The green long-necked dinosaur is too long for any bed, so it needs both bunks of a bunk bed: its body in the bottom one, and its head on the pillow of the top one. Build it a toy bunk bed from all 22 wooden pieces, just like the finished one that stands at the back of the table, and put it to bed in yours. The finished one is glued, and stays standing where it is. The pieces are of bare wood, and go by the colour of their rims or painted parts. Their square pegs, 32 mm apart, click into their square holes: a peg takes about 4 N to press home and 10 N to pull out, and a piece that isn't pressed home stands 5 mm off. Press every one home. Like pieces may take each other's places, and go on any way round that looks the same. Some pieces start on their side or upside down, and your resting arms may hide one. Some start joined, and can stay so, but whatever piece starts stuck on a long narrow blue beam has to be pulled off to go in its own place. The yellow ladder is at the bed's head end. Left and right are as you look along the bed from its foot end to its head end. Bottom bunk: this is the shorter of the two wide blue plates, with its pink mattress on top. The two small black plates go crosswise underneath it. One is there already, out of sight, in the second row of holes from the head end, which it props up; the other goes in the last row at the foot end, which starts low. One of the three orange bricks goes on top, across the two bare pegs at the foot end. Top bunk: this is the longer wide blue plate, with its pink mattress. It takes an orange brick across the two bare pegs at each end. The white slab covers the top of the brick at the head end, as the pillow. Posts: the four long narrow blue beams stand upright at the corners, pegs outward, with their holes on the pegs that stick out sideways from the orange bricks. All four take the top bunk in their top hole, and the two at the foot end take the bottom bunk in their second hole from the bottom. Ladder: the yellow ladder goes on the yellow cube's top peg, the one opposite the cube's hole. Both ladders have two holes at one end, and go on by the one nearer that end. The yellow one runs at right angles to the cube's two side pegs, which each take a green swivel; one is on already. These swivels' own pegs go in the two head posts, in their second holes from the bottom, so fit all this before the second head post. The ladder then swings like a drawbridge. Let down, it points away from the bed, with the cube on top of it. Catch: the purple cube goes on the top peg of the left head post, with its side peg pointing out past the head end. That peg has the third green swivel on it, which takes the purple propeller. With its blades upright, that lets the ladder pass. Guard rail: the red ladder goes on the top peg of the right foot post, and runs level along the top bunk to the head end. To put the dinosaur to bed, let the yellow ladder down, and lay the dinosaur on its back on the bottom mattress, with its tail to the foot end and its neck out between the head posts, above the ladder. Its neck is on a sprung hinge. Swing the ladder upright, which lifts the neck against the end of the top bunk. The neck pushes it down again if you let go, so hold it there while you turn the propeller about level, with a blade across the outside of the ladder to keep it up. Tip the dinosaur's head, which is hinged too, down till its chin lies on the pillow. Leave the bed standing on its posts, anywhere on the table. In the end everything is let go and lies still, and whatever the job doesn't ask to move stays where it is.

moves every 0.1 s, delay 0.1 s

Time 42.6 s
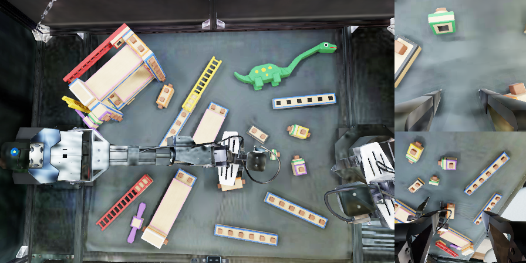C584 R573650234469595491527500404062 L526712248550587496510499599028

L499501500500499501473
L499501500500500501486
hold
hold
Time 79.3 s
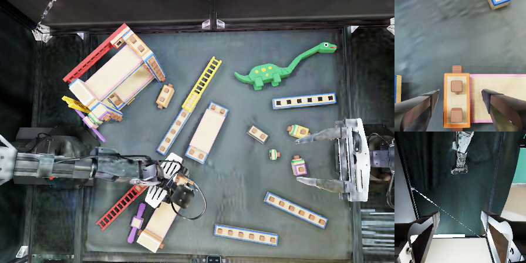C584 R542623247402480500500499400060 L480704230542588477549500587053

L496481505
L492472506
L489469507
L486472515504504499500
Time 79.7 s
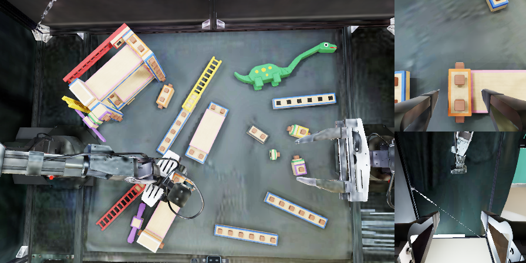C584 R542623247402480500500499400060 L477697231542588477549500587053

L485477522509508499500
L488489527513511499500
L490498529516514500500
L492505529517515501500
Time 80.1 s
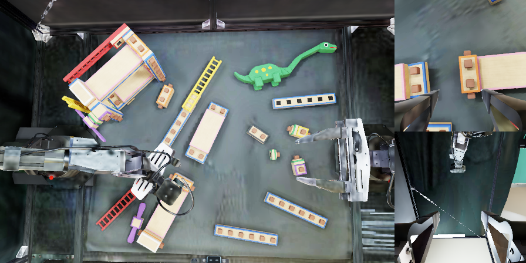C584 R542623247402480500500499400060 L474691239542589482557489581053

L493507529517515501500
L493508528516515502500
L493509528516515502500
L492509529516515503500
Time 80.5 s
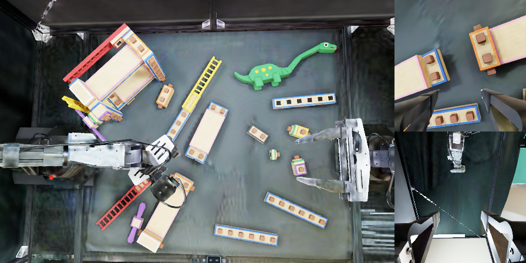C584 R542623247402480500500499400060 L473692250539592495573473562053

L491510529516515504500
L491509528516515505500
L491509528516515506500
L490509528516515506500
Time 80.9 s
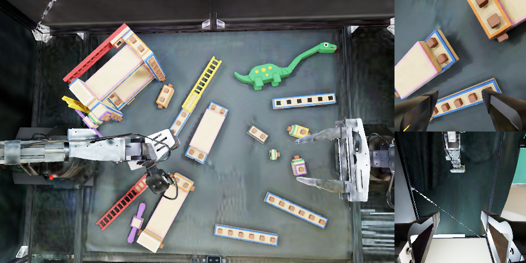C584 R542623247402480500500499400060 L471694260536593506585465540053

L490509529516515507500
L490507529516515507500
L490507529515515508500
L490506528515515508500
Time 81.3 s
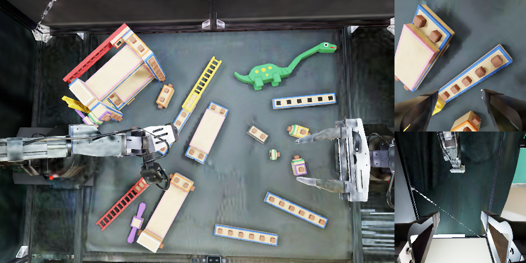C584 R542623247402480500500499400060 L470695270532593517592465516053

L489506528515515508500
L488505528515515509500
L488505528514515510500
L489504528514515510500
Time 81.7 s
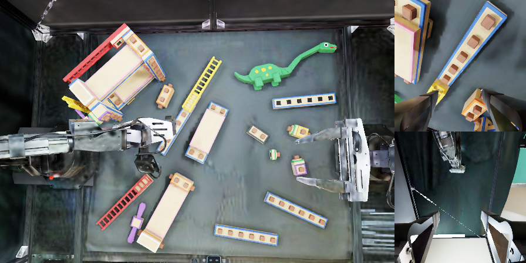C584 R542623247402480500500499400060 L467695279529592528596473491053

L488504527514515510500
L490504518509509508500
L491504516508508507500
L491504516508508508500
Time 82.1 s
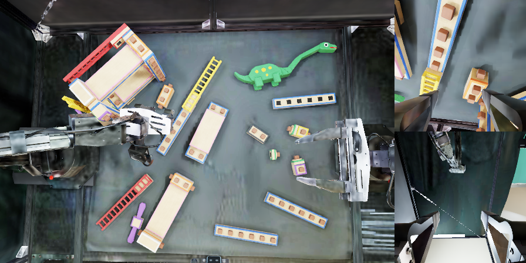C584 R542623247402480500500499400060 L466694286526590536595483474053

L491504516508508508500
L492504511505505506500
L493503509505505505500
L493503508504504505500
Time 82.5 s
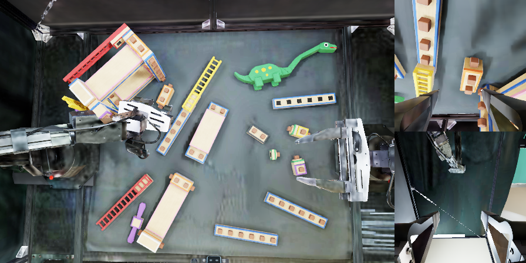C584 R542623247402480500500499400060 L465694291524588540593490466053

L493503509504504506500
L492504509504504506500
L493503509505505506500
L494502509505505505500
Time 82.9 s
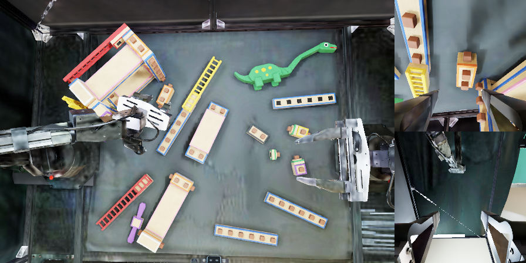C584 R542623247402480500500499400060 L464693294522587544591497459053

L494503506503503504500
L494505503501501503500
L495505501
L495505500
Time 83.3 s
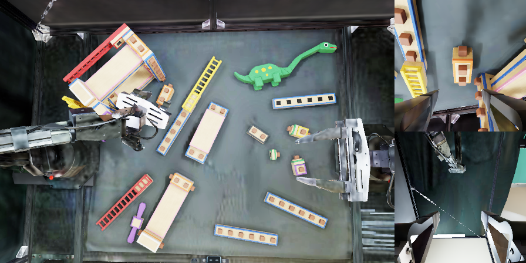C584 R542623247402480500500499400060 L463693295522586545590500457053

L495505500
L495505500
L497503500
L498502500
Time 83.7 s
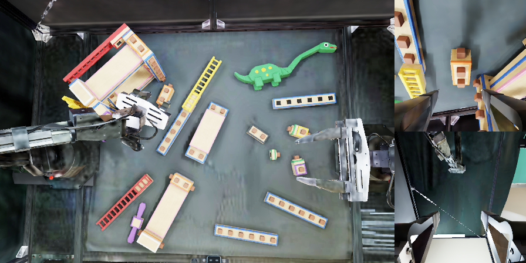C584 R542623247402480500500499400060 L463694295521587545590501456053

L498501500
hold
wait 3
L503509505
L506517509
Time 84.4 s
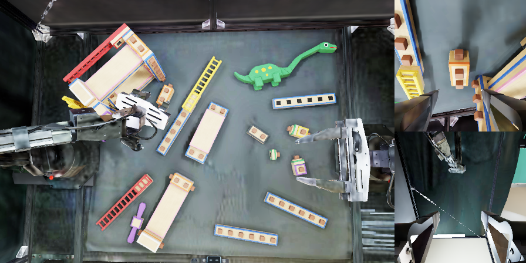C584 R542623247402480500500499400060 L462695295520587545590502456053

L505516509
L505514508
L505513507
L505513507
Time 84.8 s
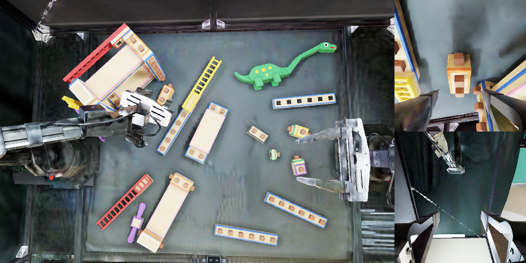C584 R542623247402480500500499400060 L464701298520587545590502456053

L505510506
L504507505500499499500
L504505505
L504505505
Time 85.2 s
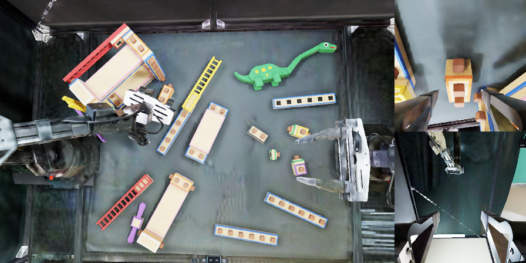C584 R542623247402480500500499400060 L464705300519587545590503457053

L505505505
L506504505
L506502504
L505499503
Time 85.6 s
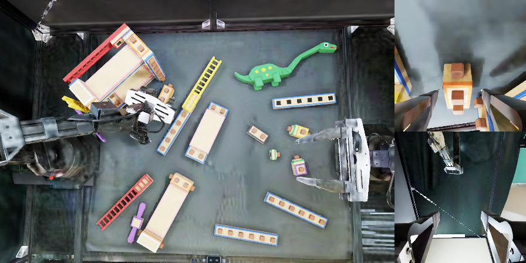C584 R542623247402480500500499400060 L464707301519587545590503457053

L505497502
L504496502
L504496502
L504496502
L504497501
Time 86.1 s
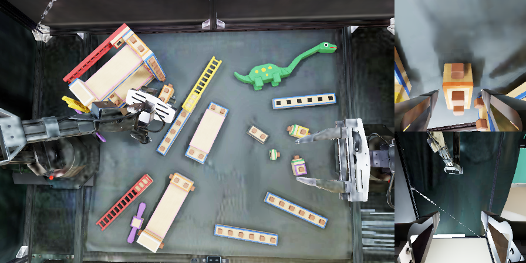C584 R542623247402480500500499400060 L465707301519587545590503457053

L503498501500500499460
L502499500500500499460
L501499500500500499460
L500499500500500499470
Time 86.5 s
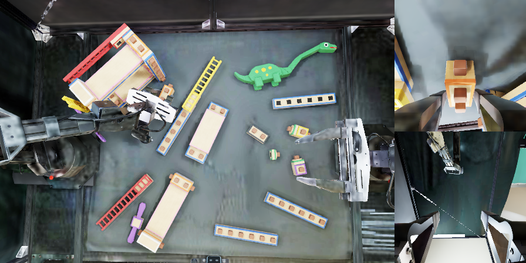C584 R542623247402480500500499400060 L466707301520587545590501457031

L500500500500500500470
L499500500500500500470
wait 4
L506495503498493496490
L512490507496486492490
L517485511495481490490
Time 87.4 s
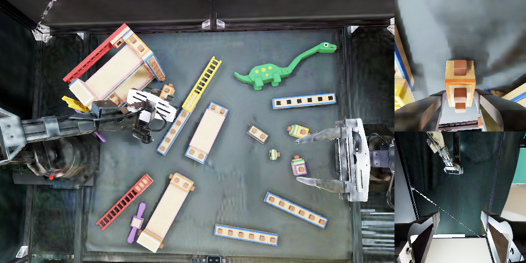C584 R542623247402480500500499400060 L467705302521587545593497463031

L519484511494480489490
L519485510494481489490
L519485509494481489490
L520482506495486490490
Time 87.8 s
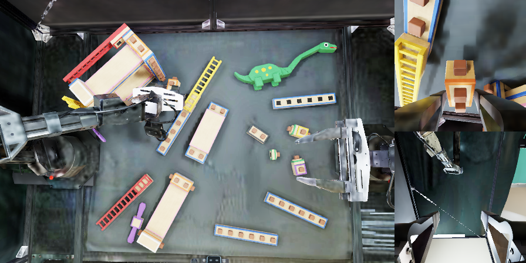C584 R542623247402480500500499400060 L473700306522587545597482487031

L522480503496491491490
L518484502495490491490
L514488501494487490490
L510493500492484490490
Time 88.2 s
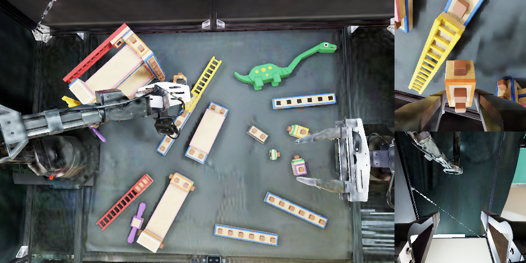C584 R542623247402480500500499400060 L478695306526587543596471501031

L508495501491482490490
L507497502491481490490
L507498502491481490490
L508498501490481490490
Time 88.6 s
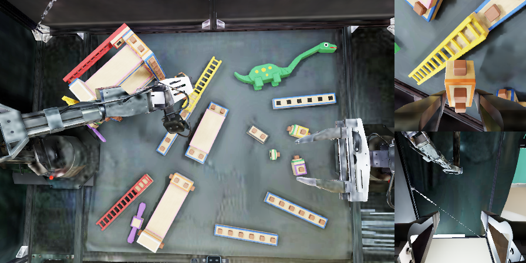C584 R542623247402480500500499400060 L479694306527587540590462522031

L508498501490481490490
L508498501490480491490
L508498501490480491490
L509497500490481490490
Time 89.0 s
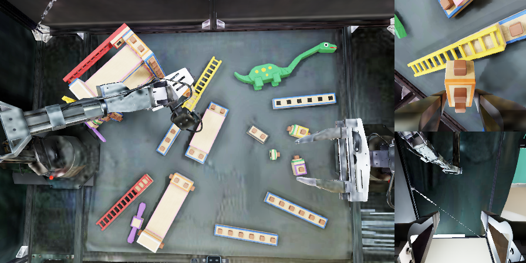C584 R542623247402480500500499400060 L481693306528589536575456550031

L509497501490481490490
L509497501490481490490
L510496501490481490490
L510496501489481491490
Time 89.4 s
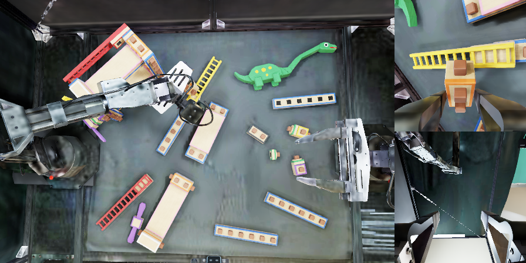C584 R542623247402480500500499400060 L482693306530590532556456570031

L510496501489481491490
L510495502489480491490
L510495502490480491490
L511494501490481491490
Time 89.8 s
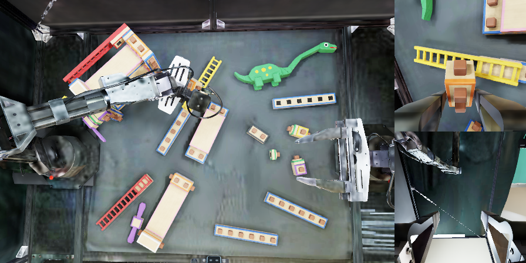C584 R542623247402480500500499400060 L484693306532590529536461585031

L510495501489481491490
L510496500488481491490
L510496500488481492490
L510496500488481493490
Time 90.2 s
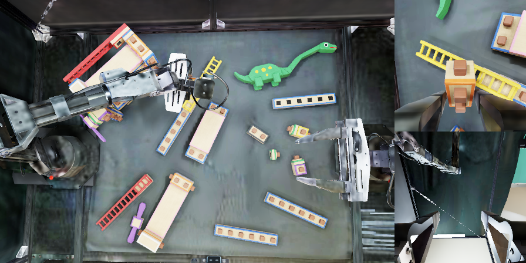C584 R542623247402480500500499400060 L486692305534591524511470595031

L511495499488481494490
L511496499488481494490
L511496499488481494490
L511495499488481494490
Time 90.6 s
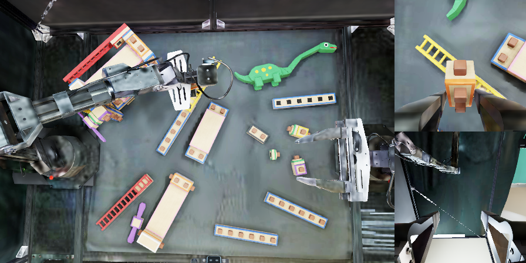C584 R542623247402480500500499400060 L488692304535592519486485598031

L511495499488481494490
L511495499488481494490
L511494499488482495490
L508494500492488496490
